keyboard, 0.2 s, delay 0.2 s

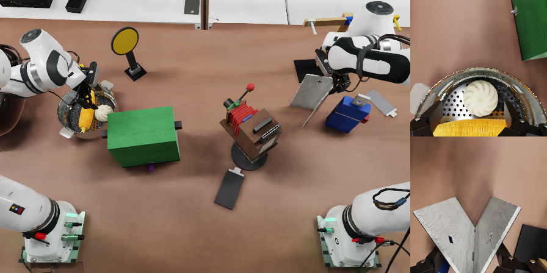R 468 891 627, 0 100 0, -32 0 95, 73. L -426 979 614, 23 97 0, -1 0 -100, 84. Camera 1105, 1 91 42, 100 -1 0

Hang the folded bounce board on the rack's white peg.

R> x65 L> s1
